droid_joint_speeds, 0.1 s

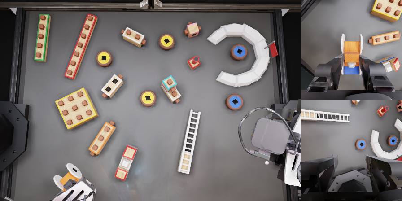R joints 16 -31 34 -20 80 30, 9 -253 223, 26 21 -94, 95 -23 21, 50. L joints -29 5 18 3 80 13, -133 197 132, 16 15 -97, 71 -70 1, 30. Camera 3 0 712, 14 0 -99, 0 -100 0

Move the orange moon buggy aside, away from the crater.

[0.00, 0.00, 0.00, 0.00, 0.00, 0.00, 0.10, -0.15, -0.09, 0.36, 0.06, -0.24, 0.45, 1.00]
